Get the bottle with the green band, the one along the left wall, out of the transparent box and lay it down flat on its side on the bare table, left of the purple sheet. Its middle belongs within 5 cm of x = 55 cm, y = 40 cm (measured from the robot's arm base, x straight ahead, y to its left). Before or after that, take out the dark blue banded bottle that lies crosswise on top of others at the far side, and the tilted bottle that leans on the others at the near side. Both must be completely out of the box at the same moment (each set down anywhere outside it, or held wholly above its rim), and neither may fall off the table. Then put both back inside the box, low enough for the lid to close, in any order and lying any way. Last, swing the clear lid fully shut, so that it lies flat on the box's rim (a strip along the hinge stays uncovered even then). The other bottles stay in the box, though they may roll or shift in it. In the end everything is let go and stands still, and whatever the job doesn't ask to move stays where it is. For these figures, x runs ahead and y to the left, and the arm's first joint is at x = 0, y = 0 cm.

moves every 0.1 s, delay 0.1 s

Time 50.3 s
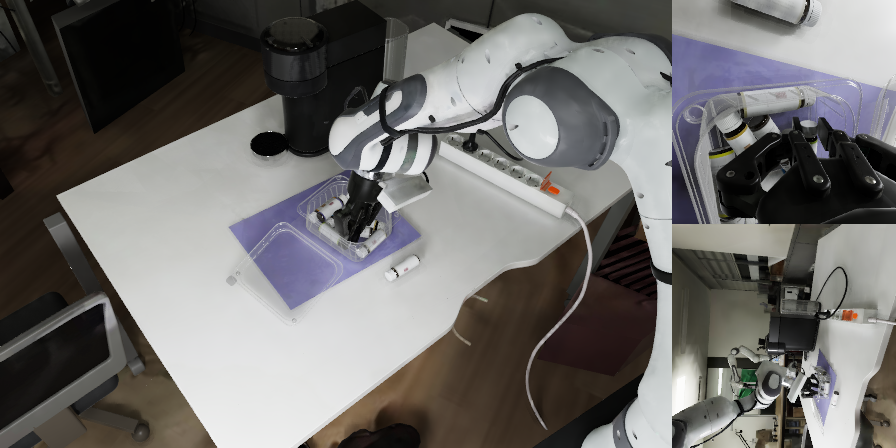C550 R506738435475593472435462434026e571600376

R500502501
hold
hold
hold
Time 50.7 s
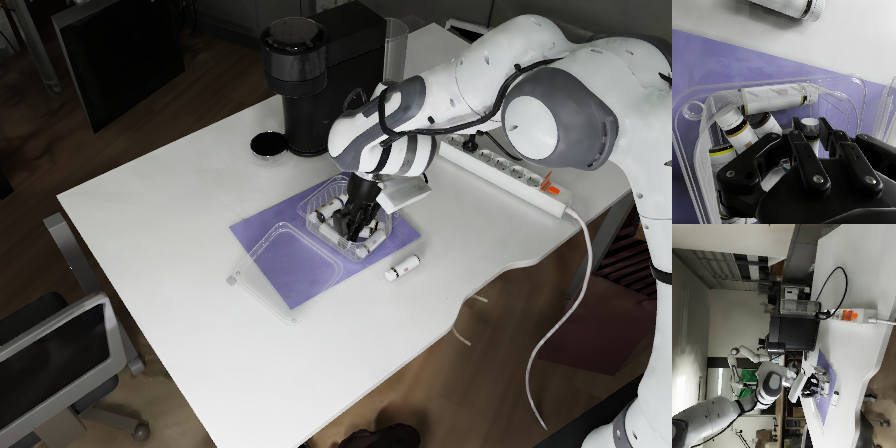C550 R506738436475593473435463434026e571600376

hold
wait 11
R501499499500500500474
R501499499500500500474
R501499499500500500477
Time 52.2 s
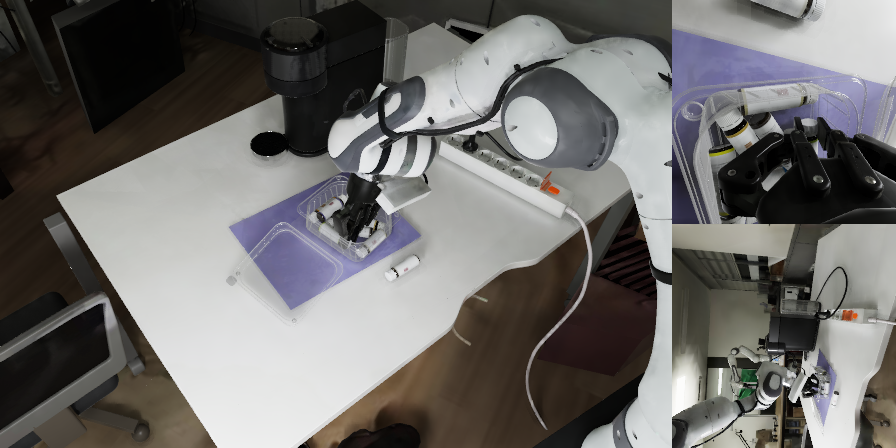C550 R506738436475593473435463434022e571600376

R501499499500500500478
R502499499500500499479
R502499499
R502499499
R502499499
R502499499
R504495497
R507491495
